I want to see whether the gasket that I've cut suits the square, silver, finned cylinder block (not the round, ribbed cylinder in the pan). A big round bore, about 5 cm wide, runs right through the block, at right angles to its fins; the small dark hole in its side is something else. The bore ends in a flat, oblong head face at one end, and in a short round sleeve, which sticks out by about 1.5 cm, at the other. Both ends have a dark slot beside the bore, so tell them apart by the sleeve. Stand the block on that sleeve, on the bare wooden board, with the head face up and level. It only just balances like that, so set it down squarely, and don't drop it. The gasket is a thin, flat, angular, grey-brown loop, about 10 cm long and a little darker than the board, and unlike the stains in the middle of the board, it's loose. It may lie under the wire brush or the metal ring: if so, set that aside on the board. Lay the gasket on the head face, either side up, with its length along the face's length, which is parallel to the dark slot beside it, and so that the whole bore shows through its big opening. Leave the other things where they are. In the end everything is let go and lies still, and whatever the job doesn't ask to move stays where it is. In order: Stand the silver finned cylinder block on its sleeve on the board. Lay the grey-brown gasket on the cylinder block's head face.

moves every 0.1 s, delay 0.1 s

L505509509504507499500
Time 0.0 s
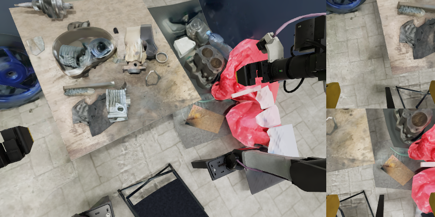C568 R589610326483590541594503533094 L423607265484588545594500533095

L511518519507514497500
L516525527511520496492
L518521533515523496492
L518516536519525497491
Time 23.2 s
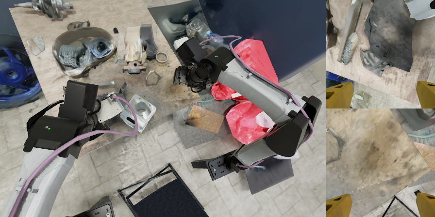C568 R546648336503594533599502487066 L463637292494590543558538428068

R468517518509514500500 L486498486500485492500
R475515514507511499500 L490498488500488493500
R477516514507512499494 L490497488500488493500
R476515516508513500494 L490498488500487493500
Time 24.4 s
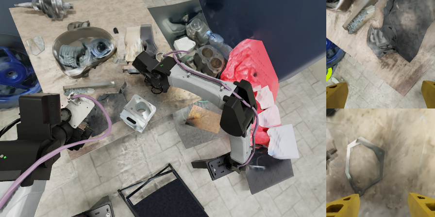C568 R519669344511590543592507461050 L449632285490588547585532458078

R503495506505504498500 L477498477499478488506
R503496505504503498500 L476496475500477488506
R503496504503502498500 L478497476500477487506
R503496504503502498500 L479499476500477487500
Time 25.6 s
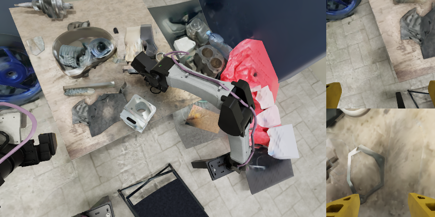C568 R520668346514587547590508458050 L426628269483587546598508520092

L497496492500493494500
L497495493500494494500
L497494493501494495500
L497494494501494495500
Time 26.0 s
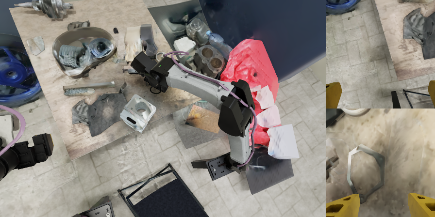C568 R520668346514587547590508458050 L423629267483588545596505527092

L498495494501494495500
L501495496500496496500
L503495497500498496500
L504495498500499497500
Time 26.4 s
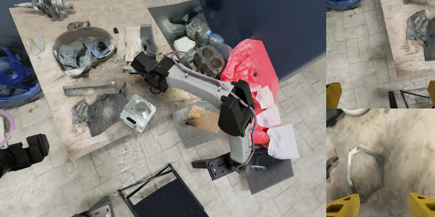C568 R520668346514587547590508458050 L422628265483588545595502532092

L504495499
L504496499
L504496499
L503497499
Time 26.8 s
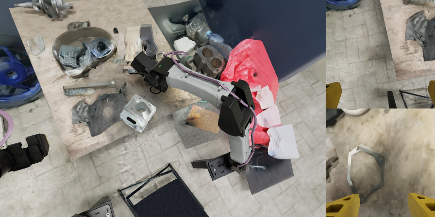C568 R520668346514587547590508458050 L422628265483588545594501533092

L503499499
L502501499
hold
hold
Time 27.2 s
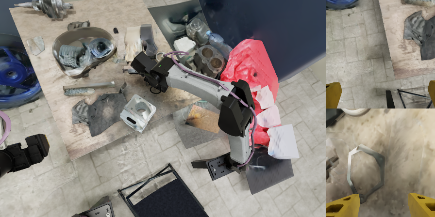C568 R520668346514587547590508458050 L423627265484588545594500533092

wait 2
R503509505498502499500
R507518511498503498500
R509526515497504497500
R508528518497504497500
R506522517498504498500
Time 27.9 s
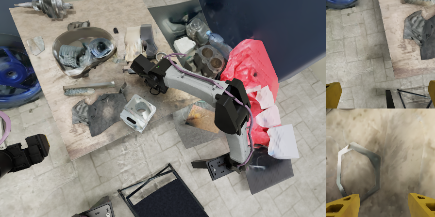C568 R521674346518588544590503457050 L423627265484588545594500533092

R502516514
R499512509500501500500
R497512507499501500500
R498510507
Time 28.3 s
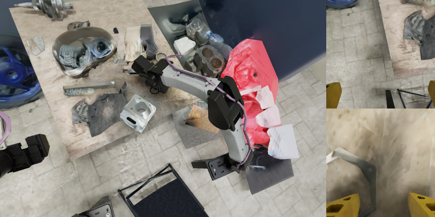C568 R523681349522588542589499454050 L423627265484588545594500533092

R498507506
R506507501498501499500
R512507498497501498500
R518508494497502497500
R524508491496502496500
